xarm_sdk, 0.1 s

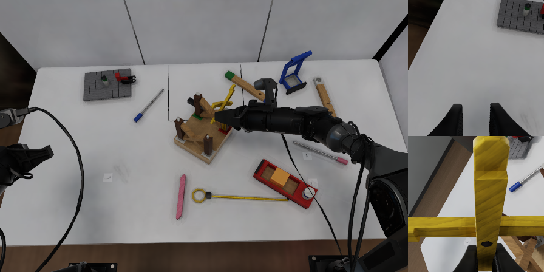R 362 -34 210, 30 89 -35, 50 -46 -74, 10. L 239 377 314, 66 20 -72, 29 -96 0, 18. Camera 1 4 861, 43 1 -90, -3 -100 -2
right.set_servo_cartesian([361.6, -33.7, 210.3, -115.2, -35.6, -3.5])
right.set_gripper_position(88)
left.set_servo_cartesian([238.6, 376.8, 313.7, -179.6, -43.7, 16.5])
left.set_gripper_position(157)

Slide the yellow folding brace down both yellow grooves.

right.set_servo_cartesian([353.3, -26.6, 179.3, -116.0, -37.6, 3.7])
right.set_gripper_position(0)
left.set_servo_cartesian([238.7, 376.7, 313.7, -179.7, -43.8, 16.5])
